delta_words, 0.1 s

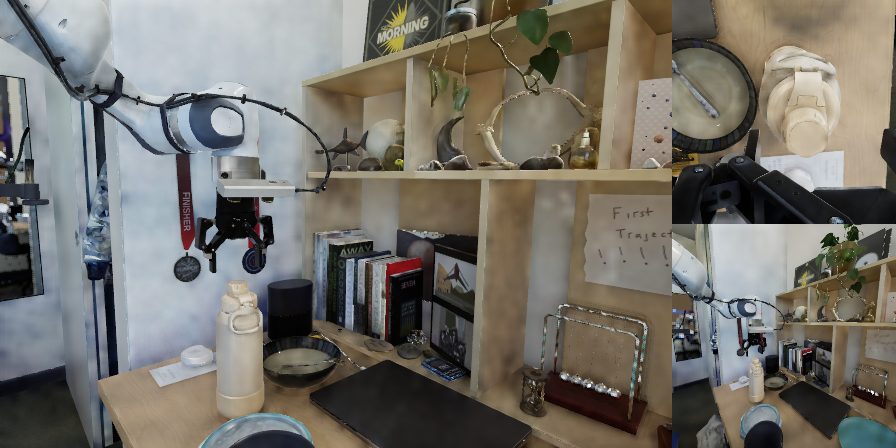R -192 179 741, 0 100 -1, -82 -1 -57, 88. Camera 468, 0 12 99, 100 -1 0

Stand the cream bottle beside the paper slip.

R right 4 down 37 away 4 tipaway 1 cw 2
